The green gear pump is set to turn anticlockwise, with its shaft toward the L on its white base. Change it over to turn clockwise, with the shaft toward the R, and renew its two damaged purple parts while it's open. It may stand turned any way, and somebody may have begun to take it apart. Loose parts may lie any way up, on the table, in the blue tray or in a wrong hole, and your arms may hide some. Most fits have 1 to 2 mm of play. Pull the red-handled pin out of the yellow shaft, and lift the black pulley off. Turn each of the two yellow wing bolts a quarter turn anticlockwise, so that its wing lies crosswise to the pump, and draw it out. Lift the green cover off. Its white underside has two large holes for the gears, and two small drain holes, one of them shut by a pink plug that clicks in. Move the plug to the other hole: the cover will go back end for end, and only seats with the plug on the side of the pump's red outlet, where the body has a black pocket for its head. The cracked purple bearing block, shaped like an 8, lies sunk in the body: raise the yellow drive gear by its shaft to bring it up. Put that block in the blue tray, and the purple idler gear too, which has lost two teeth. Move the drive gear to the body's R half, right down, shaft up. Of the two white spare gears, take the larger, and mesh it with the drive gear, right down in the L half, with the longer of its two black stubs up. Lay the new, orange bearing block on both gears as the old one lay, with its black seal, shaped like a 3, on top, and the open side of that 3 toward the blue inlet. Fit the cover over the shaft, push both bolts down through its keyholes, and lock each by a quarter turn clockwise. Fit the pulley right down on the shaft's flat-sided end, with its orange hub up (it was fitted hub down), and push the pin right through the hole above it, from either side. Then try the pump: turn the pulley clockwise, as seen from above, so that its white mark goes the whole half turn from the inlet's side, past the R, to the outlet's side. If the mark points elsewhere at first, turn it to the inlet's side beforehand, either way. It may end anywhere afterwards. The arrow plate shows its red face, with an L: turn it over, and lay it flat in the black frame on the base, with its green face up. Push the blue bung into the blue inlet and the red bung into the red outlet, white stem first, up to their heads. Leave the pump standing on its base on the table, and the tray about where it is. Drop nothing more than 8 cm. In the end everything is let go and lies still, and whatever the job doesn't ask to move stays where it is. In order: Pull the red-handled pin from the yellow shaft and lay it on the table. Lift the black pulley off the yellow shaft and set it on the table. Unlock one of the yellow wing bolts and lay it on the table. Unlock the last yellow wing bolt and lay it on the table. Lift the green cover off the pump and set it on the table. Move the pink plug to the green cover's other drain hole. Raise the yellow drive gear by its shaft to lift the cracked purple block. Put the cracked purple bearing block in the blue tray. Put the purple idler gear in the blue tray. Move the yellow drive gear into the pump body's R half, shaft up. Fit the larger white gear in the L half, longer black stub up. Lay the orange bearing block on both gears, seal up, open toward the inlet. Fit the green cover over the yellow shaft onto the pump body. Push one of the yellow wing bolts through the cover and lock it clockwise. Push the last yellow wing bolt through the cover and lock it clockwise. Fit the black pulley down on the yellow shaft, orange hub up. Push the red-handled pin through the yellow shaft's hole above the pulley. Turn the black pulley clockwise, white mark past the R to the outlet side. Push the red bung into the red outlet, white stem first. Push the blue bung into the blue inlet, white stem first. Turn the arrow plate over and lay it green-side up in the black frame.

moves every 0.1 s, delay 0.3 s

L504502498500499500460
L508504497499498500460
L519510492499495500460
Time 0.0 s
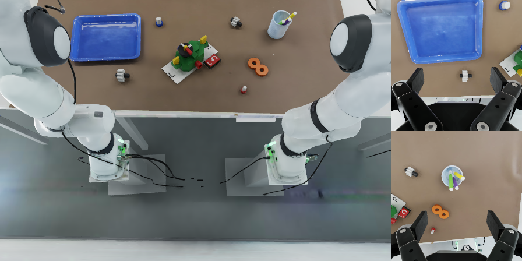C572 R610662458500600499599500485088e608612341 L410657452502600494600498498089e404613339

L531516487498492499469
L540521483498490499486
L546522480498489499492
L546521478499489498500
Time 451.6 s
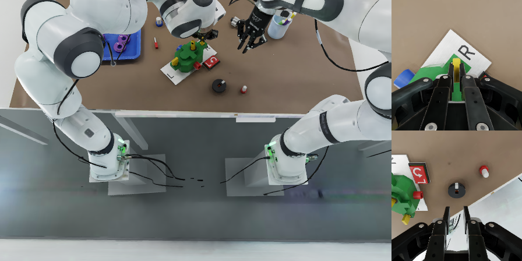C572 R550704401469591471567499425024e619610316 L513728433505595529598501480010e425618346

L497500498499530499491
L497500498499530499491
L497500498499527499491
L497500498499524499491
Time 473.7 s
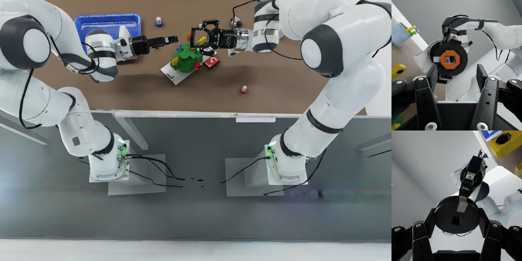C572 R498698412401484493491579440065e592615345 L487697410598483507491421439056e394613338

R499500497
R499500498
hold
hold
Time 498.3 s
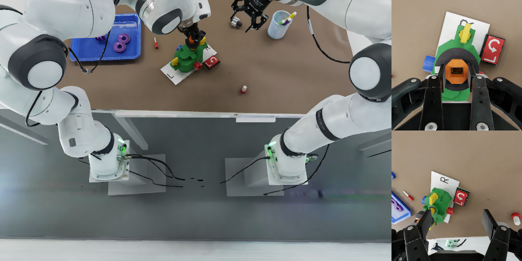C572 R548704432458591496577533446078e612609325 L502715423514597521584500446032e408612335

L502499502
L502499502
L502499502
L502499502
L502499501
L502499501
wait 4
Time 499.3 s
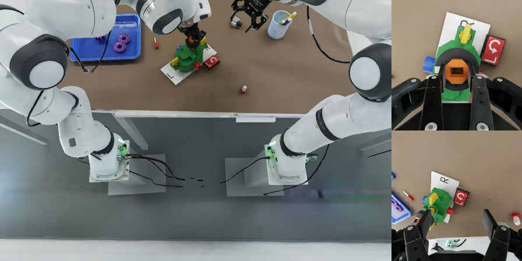C572 R548704432458591496577533446078e612609325 L502715423513597522585500447032e409612335

L501502500
L500506500
L499512500
L499516500
L499515499
L499515498
L499513498
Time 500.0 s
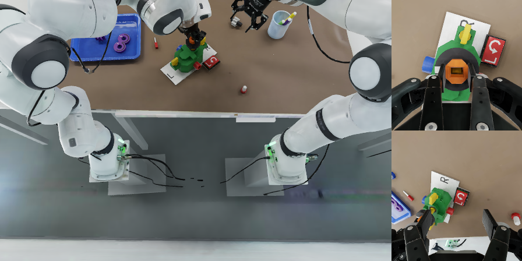C572 R548704432458591496577533446078e612609325 L502717423513597521585500447032e410612335

L498512498
L498510498
L498510498
L498510498
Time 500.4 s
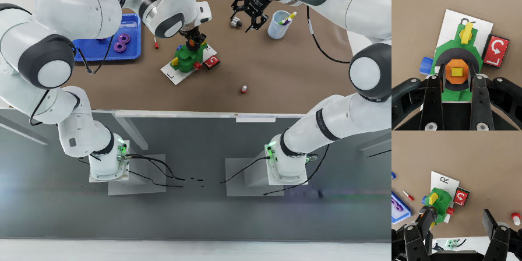C572 R548704432458591496577533446078e612609325 L502720423512597521585501447032e412613336

L498508497
L498507497
L499507497
L499505498
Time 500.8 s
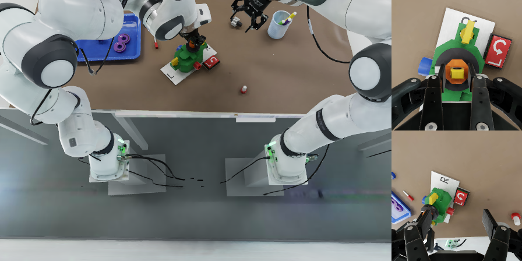C572 R548704432458591497577533446078e612609325 L502723424513597521585501448032e413613336

L499504498
L498503498
L498503498
L498503497
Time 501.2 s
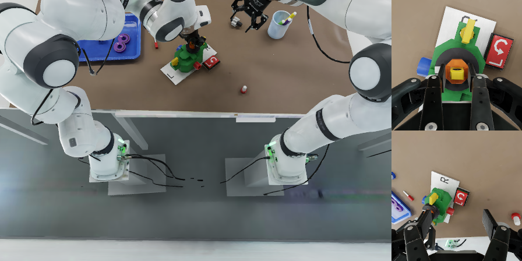C572 R548704432458591497577533446078e612609325 L502724423513597521585501448032e414613337

L498503497
L498503497
L498503497
L498503497
L498503497
L498503497
L498503497
L498503497
L498502497
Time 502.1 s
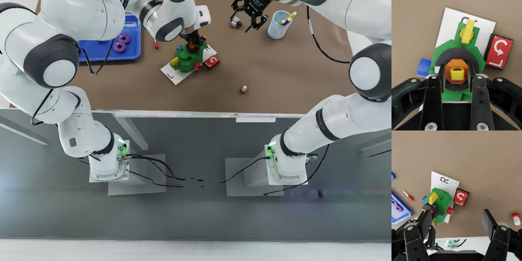C572 R548704432458591497577533446078e612609325 L502724424513597522585500447032e414613337

L499501498
L499501499
L499500500500500500490
L500500500500500500514
L500500500500500500513
L500500500500500500513
L500500500500500500507
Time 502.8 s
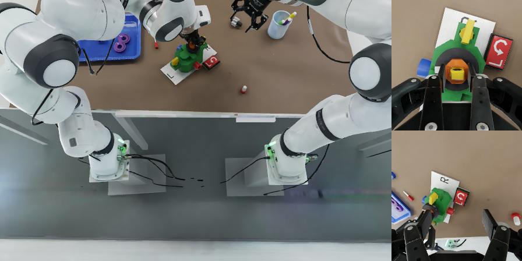C572 R548704432458591497577533446078e612609325 L502724424513597522585500447032e414613337

hold
hold
hold
hold
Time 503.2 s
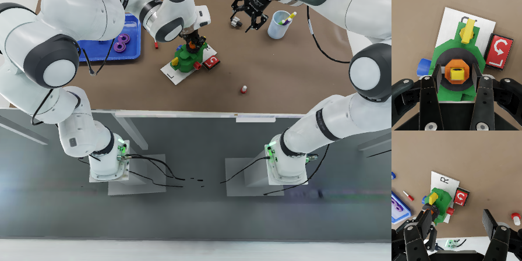C572 R548704432458591497577533446078e612609325 L502724424513597522585500447045e413613336

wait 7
L499495499
L499491498
L498482496
L496474494
L486464493500496501500
L475457492500492501500
L461468498500485501500
L451481503500479501500
L458492502501483501500
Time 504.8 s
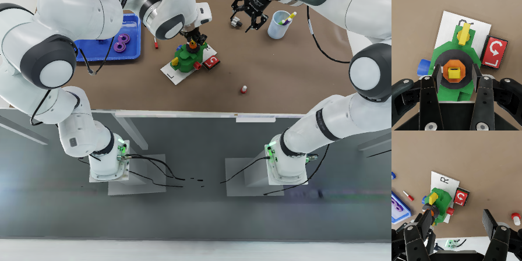C572 R548704432458591497577533446078e612609325 L503720424514597522585500447045e411613336

L457504501501481501500
L456509501501479501500
L464507500501483501500
L462508502501482501494
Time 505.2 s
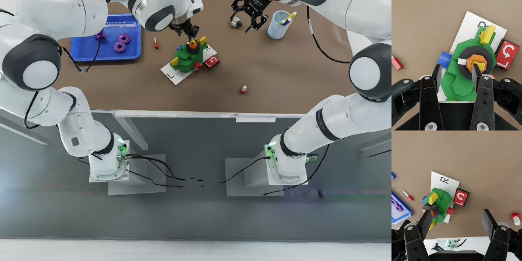C572 R548704432458591497577533446078e612609325 L493714427510597523592499461045e405612333

L460510503501480500494
L465507502502483500494
L463511503502482500500
L461513504502481500500
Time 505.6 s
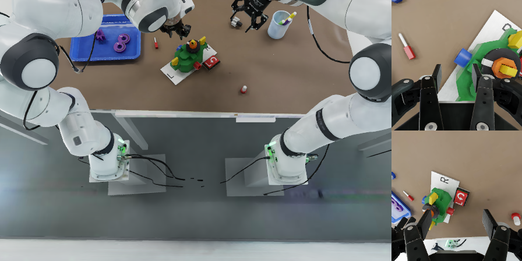C572 R548704432458591497577533446078e612609325 L481719430504597523598501480039e403612333

L466511502502483500500
L465514504503482500500
L467515504503483500500
L468516504503483500500
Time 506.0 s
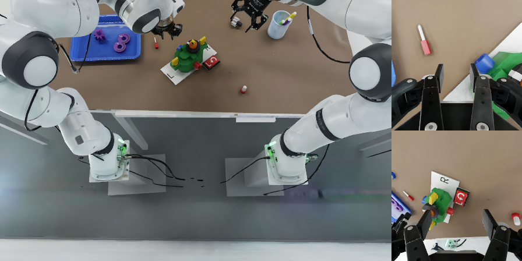C572 R548704432458591497577533446078e612609325 L473723432501597523600501495039e402612333

L477512503502488500500
L482513503502491501500
L487514504502493501500
L488515505502493501500
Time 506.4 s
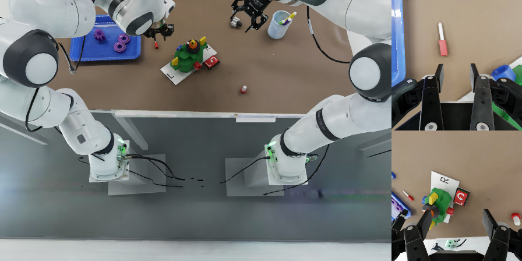C572 R548704432458591497577533446078e612609325 L463728434498597524599500512039e402612333

L489516506502494502500
L489514506502494502500
L490512505502495502500
L492511505502496502500
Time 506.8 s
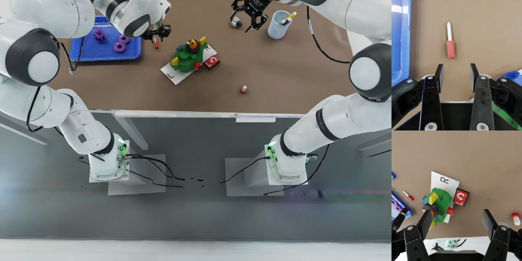C572 R548704432458591497577533446078e612609325 L460732435497597524599499516039e403612334

L493511505502497502500
L494511505502497502500
L494509504502497502500
L495507503502497502500
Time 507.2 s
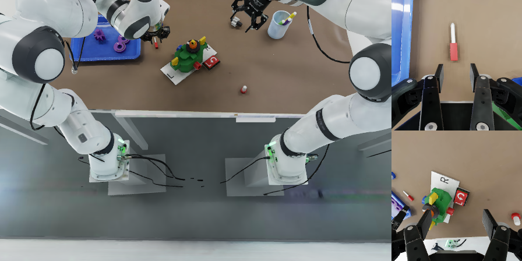C572 R548704432458591497577533446078e612609325 L459734435496597523598499518039e405612335

L495504503502498501500
L495502503502498501500
L495502502502498501500
L495502502502498502500
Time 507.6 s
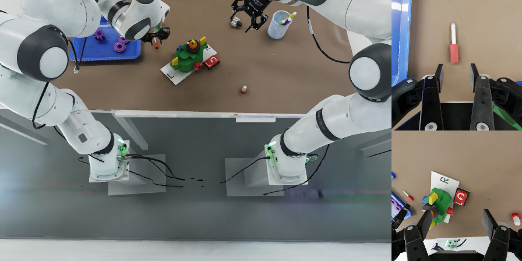C572 R548704432458591497577533446078e612609325 L459736436496597523598500519039e406612336

L495502501502498502500
L495502501502498502500
L495502501502498501500
L495502501502498501500
L495502501502498501500
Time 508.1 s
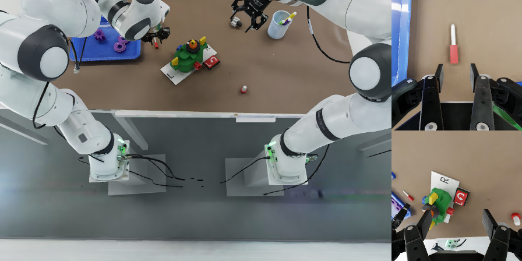C572 R548704432458591497577533446078e612609325 L459736436496597524598500519039e406612336

L495502501501498502500
L495502501501498502500
L495502501501498502500
L495502501501498502500
L495502501501498502500
L495502501501498502500
L495502501
L497501500
hold
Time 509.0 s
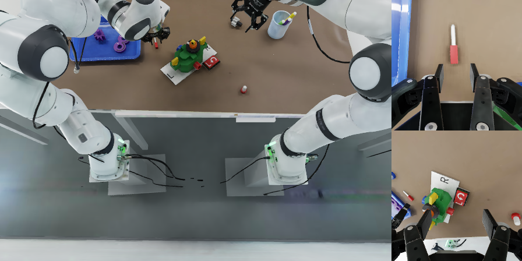C572 R548704432458591497577533446078e612609325 L459736436495597524598500519039e406612337

hold
L501500498
L501500498
L501500499499499500500
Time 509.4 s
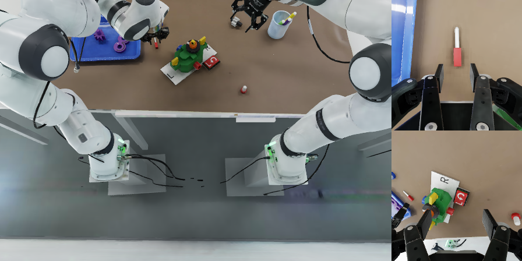C572 R548704432458591497577533446078e612609325 L458737437494597525598501520039e406613337

L501500500497499500500
L502501501493499500500
L503501503490498501500
L505506506489499501500
L506512509491500501500
L506517508494501500500
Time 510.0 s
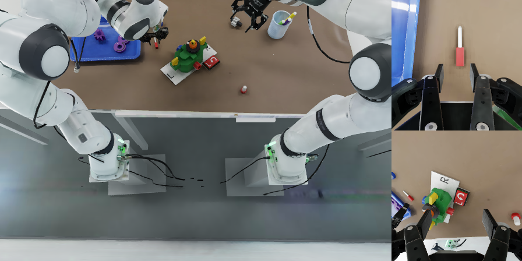C572 R548704432458591497577533446078e612609325 L456737436493598521597502523039e407613338

L506519506496502500500
L506517504497502499500
L506512505498503498500
L506509505498503498500
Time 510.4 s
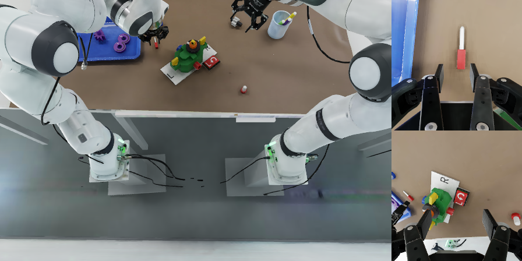C572 R548704432458591497577533446078e612609325 L456740438491598515597505525039e411614341

L506507505499502498500
L506506505499502498500
L506506505499502497500
L506507505499502497500
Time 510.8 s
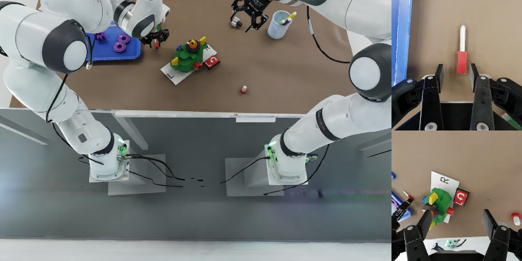C572 R548704432458591497577533446078e612609325 L456745438490599514597506524039e414615343

L506505505499502498500
L505503504499502498500
L505501504499502498500
L506500504499502497500
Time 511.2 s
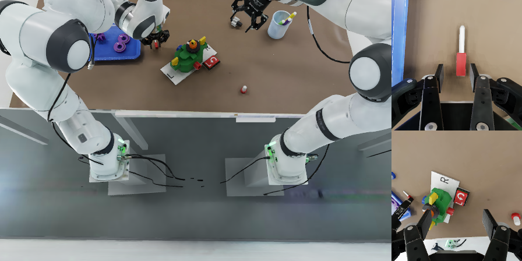C572 R548704432458591497577533446078e612609325 L456747438490599514597506524039e416615344

L506499504499502497500
L506499504499502497500
L505499504500502498500
L505500504500502498500
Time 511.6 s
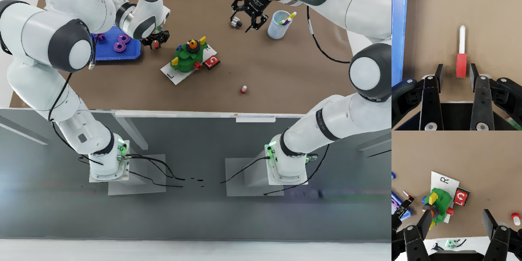C572 R548704432458591497577533446078e612609325 L456747439490599514597506524039e416615344

L505500504500502498500
L505500503499502498500
L505500503499502498500
L505500503499502498500
L505500503499502498500
L505500503499502498500
L504500503
L503500503
L502500502
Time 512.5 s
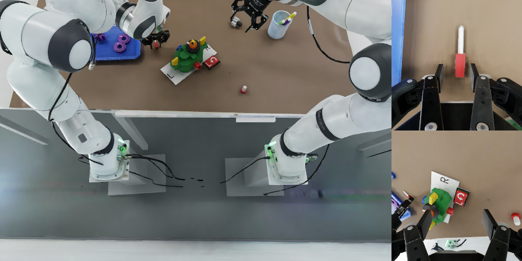C572 R548704432458591497577533446078e612609325 L457747439491599513597506524039e416615344

hold
hold
hold
hold
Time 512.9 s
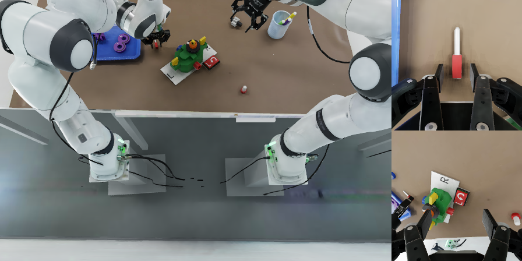C572 R548704432458591497577533446078e612609325 L457747440492599513597505523039e417616345

L500500500500500500461
L500500500500500500461
L500500500500500500463
L500500500500500500480
L500500500500500500488
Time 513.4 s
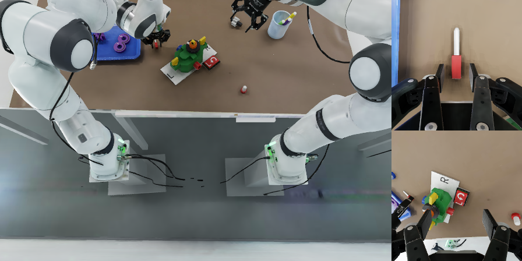C572 R548704432458591497577533446078e612609325 L457747440492599513597505523029e417616345

L500500500500500500488
L500500500500500500488
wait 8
L500496499
L500491499
L502479496501502500490
L504467491501504500490
L512455477501511500490
L519445463502517500490
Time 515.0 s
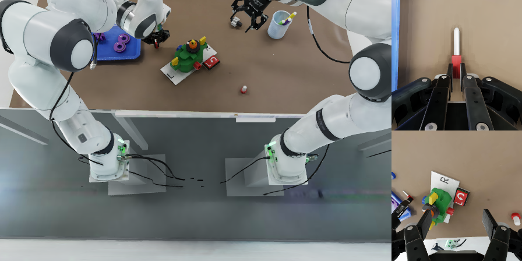C572 R548704432458591497577533446078e612609325 L458746440493599514597504523012e416615344

L524441452502522499490
L524443445503525498490
L520453444503524498490
L516461445503523498490
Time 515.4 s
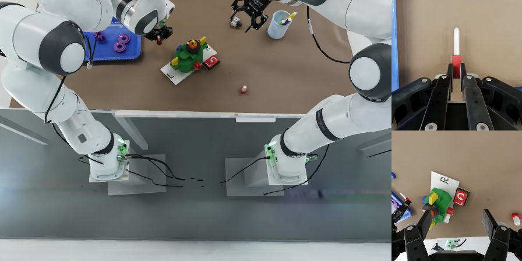C572 R548704432458591497577533446078e612609325 L465735436495599516599504510012e411614339

L510472454503519499490
L510477456504519500490
L512480456504520500490
L509484462504517500490
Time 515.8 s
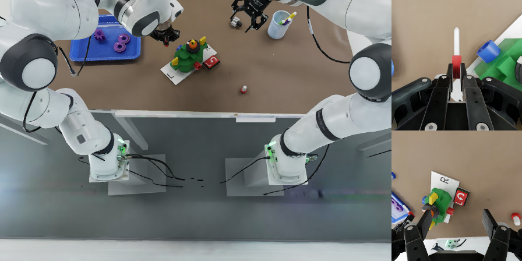C572 R548704432458591497577533446078e612609325 L474724423503598518599500487012e401612330

L511486460504518500490
L512488459504519500490
L509490465504517499490
L510493467505516499490
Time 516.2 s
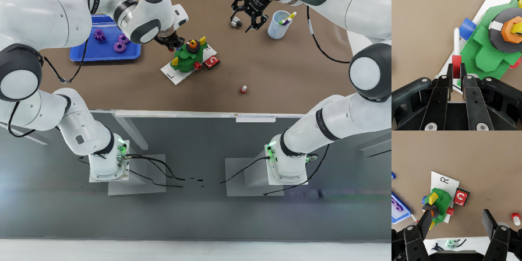C572 R548704432458591497577533446078e612609325 L480721414507598519595500470012e395612326

L509495471505515498490
L509497473505514498490
L504496479504510499490
L502495489503507499490
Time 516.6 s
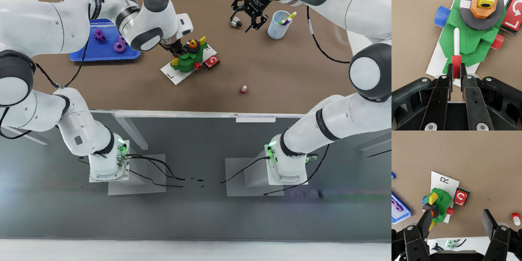C572 R548704432458591497577533446078e612609325 L485720406510598520589500454012e392612324

L501493497503505499490
L501493501503503499490
L502494503502502499490
L502495504
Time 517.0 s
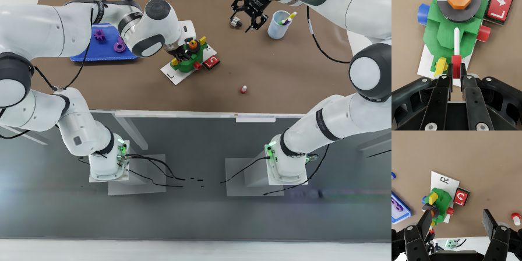C572 R548704432458591497577533446078e612609325 L488721402513597520585500447012e392612324

L503496506
L504497507
L505498507
L505499505
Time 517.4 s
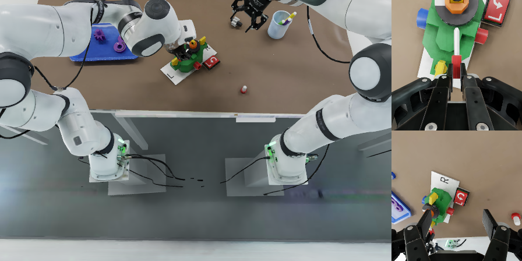C572 R548704432458591497577533446078e612609325 L489720403514597521584499447012e392612324

L504499503
L503499501
L503499500
L502499500
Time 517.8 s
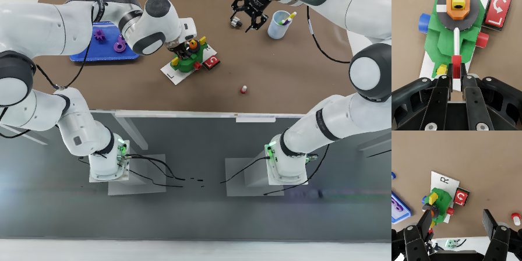C572 R548704432458591497577533446078e612609325 L490720405514597521584500446012e393612325

L502499500
L502499500
L502499500
L502499500
L501499500
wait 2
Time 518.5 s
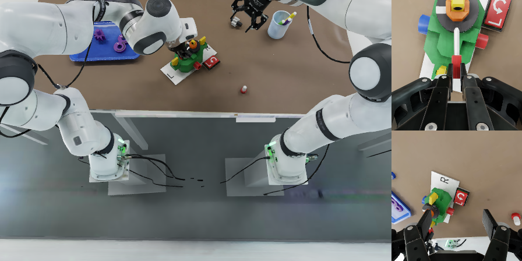C572 R548704432458591497577533446078e612609325 L490720405514597521584500446012e393612325

hold
L501499503
L503500506500501501490
L503500506
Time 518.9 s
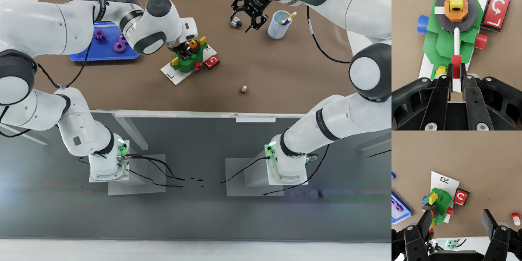C572 R548704432458591497577533446078e612609325 L491719405514597521584499446012e394612326

L504501507
L504501507
L505501507
L504501506
L504501505
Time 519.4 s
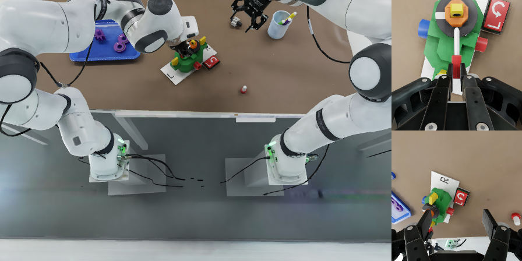C572 R548704432458591497577533446078e612609325 L491719407514597521584500445012e395612327

L504500504
L503500502
L503500501
hold
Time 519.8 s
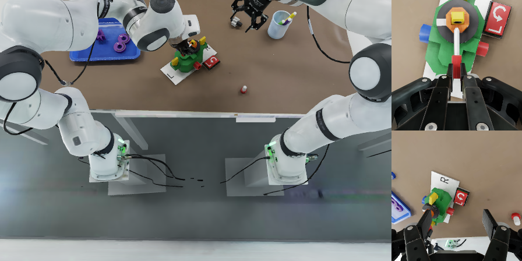C572 R548704432458591497577533446078e612609325 L492720409513597522584501445012e397611328

hold
hold
hold
hold
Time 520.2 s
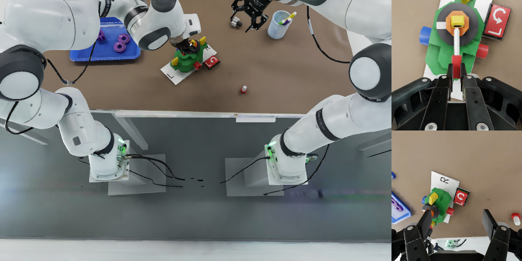C572 R548704432458591497577533446078e612609325 L493720410513597522584501445012e398611328

hold
hold
L500500501
L501500502
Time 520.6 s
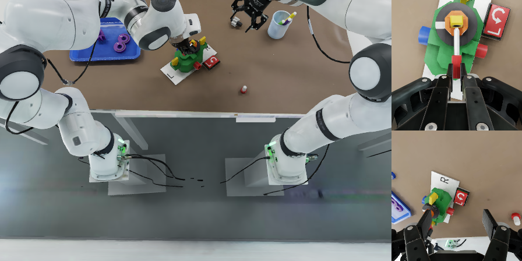C572 R548704432458591497577533446078e612609325 L493720410514597521584500445012e398611328

L502500504
L503500505
L503500505
L502500504
L502501502
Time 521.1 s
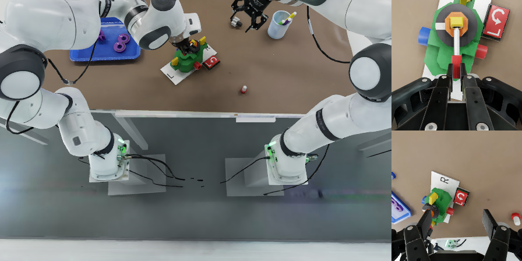C572 R548704432458591497577533446078e612609325 L494719410514597521584500445012e398611328

hold
hold
hold
hold
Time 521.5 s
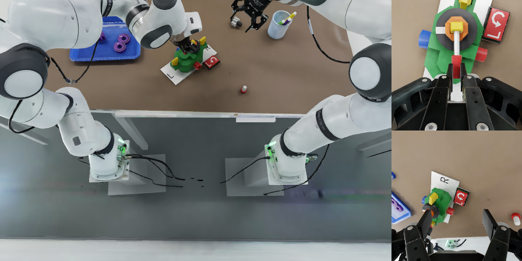C572 R548704432458591497577533446078e612609325 L494720411514597521584500445012e399611329

hold
L501499503
L503499506
L506500510
L507500512
L508501512
L507501510
